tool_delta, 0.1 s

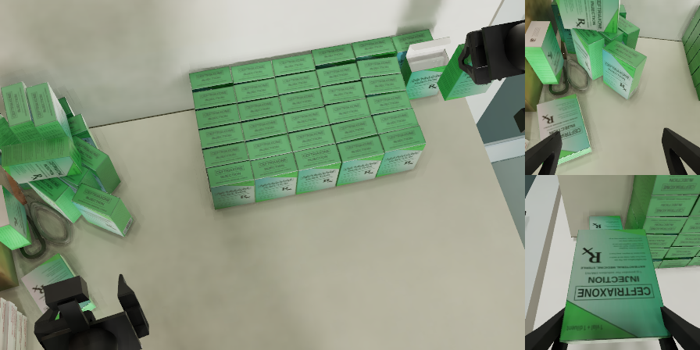R 305 759 501, -21 88 42, -96 -10 -27, 64. L -224 856 197, -22 53 82, 96 -5 29, 80. Camera 1002, 0 92 39, 100 0 0

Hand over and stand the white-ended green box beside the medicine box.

R504494548510499502497 L487465522520485488502
